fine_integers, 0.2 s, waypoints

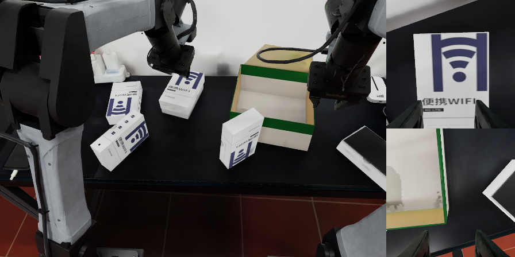R 314 -254 153, 18 -13 -97, -25 -97 8, 40. L 461 80 115, 39 -12 -91, -32 -95 -1, 45. Camera -83 -2 555, 62 6 -78, 5 -100 -3
31440,-25386,15316,29944,-3654,3050,4003,46102,8041,11527,29758,-4828,6324,4535

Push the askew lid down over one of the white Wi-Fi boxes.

31435,-25385,15296,29949,-3657,3041,3952,45455,8284,10757,29808,-5064,5676,4484
